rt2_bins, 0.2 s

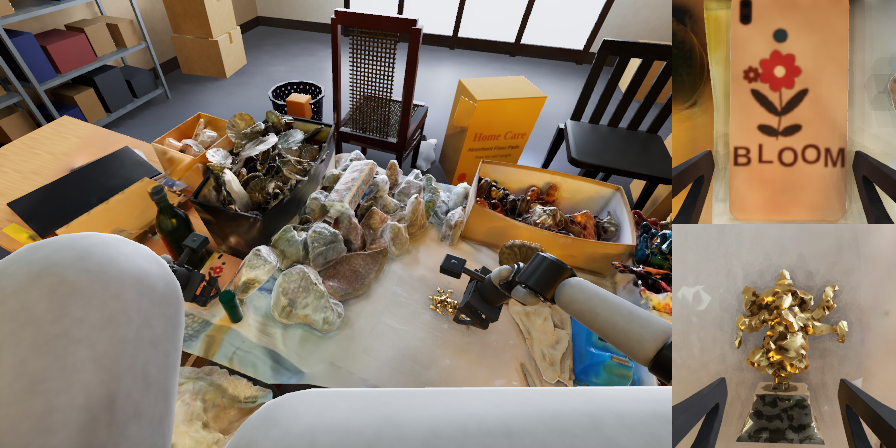R 445 -216 39, 18 28 -94, 84 -54 0, 70. L 516 390 22, 42 -19 -89, -40 -92 0, 89. Base. Camera 65 61 695, 70 1 -72, 0 -100 -1

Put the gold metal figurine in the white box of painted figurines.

0 128 130 123 128 128 128 52 128 128 125 128 128 128 2 128 128 128
